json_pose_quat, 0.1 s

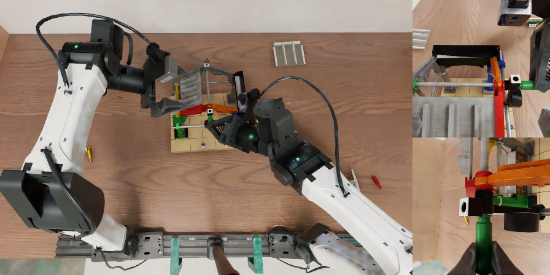R 292 12 211, 44 74 -50, 4 -57 -82, 11. L 367 88 267, 8 -87 -49, -100 -9 0, 92. Camera 62 32 784, 33 -1 -94, 0 -100 0
{"right": {"position": [0.292, 0.012, 0.211], "rotation": [0.453, -0.862, 0.089, -0.210], "gripper": 0.011}, "left": {"position": [0.367, 0.088, 0.267], "rotation": [0.341, 0.635, -0.583, 0.375], "gripper": 0.092}}

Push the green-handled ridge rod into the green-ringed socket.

{"right": {"position": [0.298, 0.011, 0.213], "rotation": [0.463, -0.856, 0.094, -0.211], "gripper": 0.000}, "left": {"position": [0.366, 0.088, 0.267]}}
